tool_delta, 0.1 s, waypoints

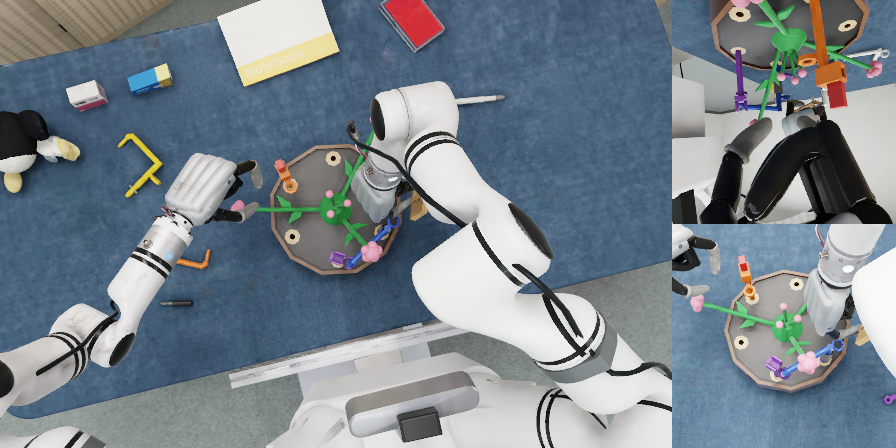R 141 842 138, 88 46 -5, -44 79 -42, 39, tips -23 97 121, -38 131 140, -30 83 79, -44 83 63, -60 81 54. L -128 802 127, 84 54 -11, 19 -10 98, 24, tips 17 98 120, 42 120 139, 32 81 77, 43 81 61, 56 86 48. Camera 1008, 0 99 10, 100 0 0

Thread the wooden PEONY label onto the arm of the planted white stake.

R496504494506503499461t500500500i500500500 L500500500501500500505t500501499i500499500
